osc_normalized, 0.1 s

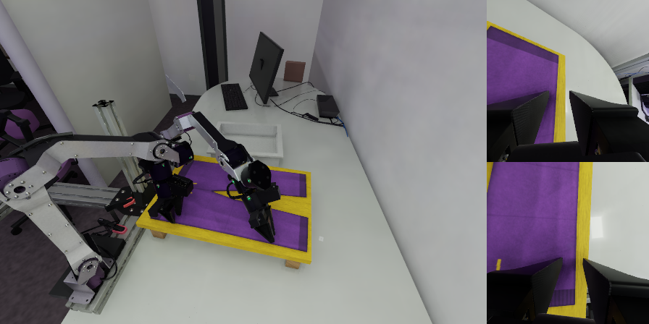R 180 -117 124, 13 -21 -97, -8 -98 20, 35. L 470 -149 134, 51 -45 -73, -9 -87 48, 35. Camera 436 -492 679, -10 76 -64, 99 13 0

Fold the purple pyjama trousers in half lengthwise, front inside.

[0.001, 0.002, -0.011, 0.000, 0.000, 0.000, 0.20, -0.001, 0.001, -0.016, 0.000, 0.000, 0.000, 0.20]
